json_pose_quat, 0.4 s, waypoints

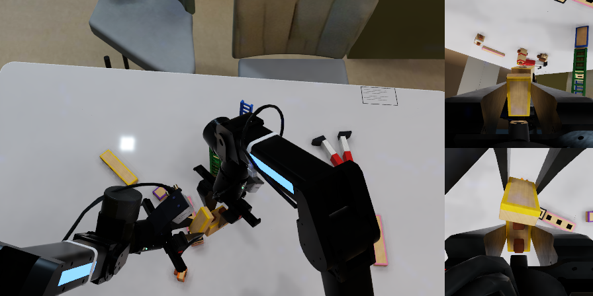R 322 -16 190, -29 25 -92, 77 64 -7, 31. L 292 28 212, 29 -76 -58, 87 46 -18, 31. Camera 6 -11 1023, 50 -2 -86, -4 -100 1
{"right": {"position": [0.322, -0.016, 0.190], "rotation": [0.189, -0.422, -0.885, -0.051], "gripper": 0.031}, "left": {"position": [0.292, 0.028, 0.212], "rotation": [0.347, 0.425, 0.781, -0.301], "gripper": 0.031}}

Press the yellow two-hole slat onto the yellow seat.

{"right": {"position": [0.322, -0.015, 0.190], "rotation": [0.188, -0.422, -0.885, -0.054], "gripper": 0.000}, "left": {"position": [0.286, 0.025, 0.204], "rotation": [0.419, 0.379, 0.779, -0.274], "gripper": 0.000}}
